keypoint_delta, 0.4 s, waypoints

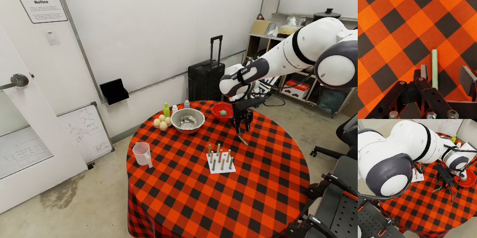R 316 637 676, 19 88 -43, -94 4 -34, 49. Camera 709, -3 62 78, 100 4 0

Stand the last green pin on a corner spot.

R502544521501500495493495489
